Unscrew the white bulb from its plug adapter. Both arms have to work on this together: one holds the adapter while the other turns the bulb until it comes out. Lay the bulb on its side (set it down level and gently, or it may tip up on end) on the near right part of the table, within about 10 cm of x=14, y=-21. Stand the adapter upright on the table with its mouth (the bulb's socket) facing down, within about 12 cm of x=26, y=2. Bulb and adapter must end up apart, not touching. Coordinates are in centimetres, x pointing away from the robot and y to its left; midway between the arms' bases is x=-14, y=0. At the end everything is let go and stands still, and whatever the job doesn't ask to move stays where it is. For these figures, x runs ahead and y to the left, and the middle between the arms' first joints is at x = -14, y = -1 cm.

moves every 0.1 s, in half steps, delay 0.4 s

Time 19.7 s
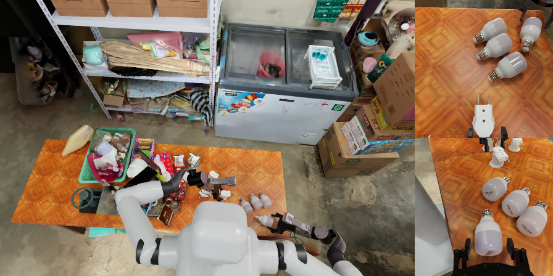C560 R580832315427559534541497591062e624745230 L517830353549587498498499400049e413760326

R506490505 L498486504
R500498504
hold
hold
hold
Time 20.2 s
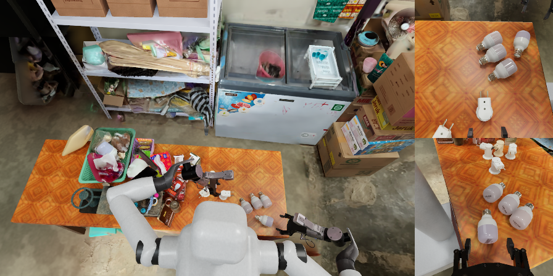C560 R586821312428560534541497591062e620742222 L514817354549587499498500400049e409754326

hold
hold
hold
hold
hold
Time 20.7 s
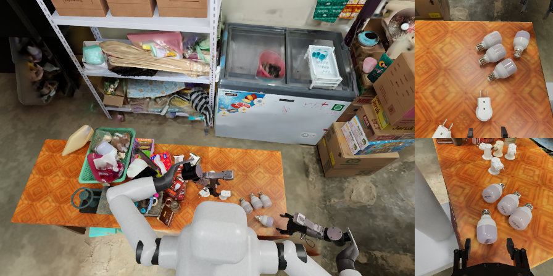C560 R586821313428560535541497591062e620742222 L514817354549587499498500400049e409754326

hold
hold
hold
hold
hold
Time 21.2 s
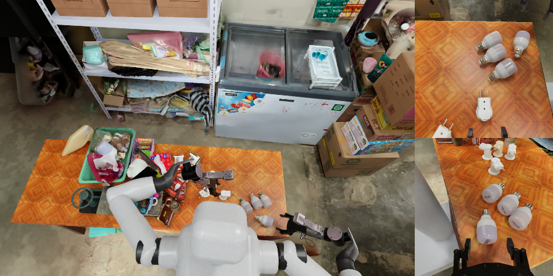C560 R586821313428560535541497591062e620742222 L514817354549587499498500400049e409754326

hold
hold
hold
hold
hold
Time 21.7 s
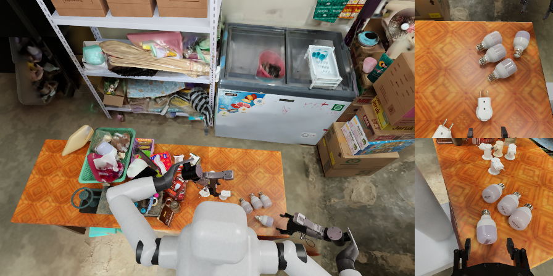C560 R586821313428560535541497591062e620742222 L514817354549587499498500400049e409754326

done
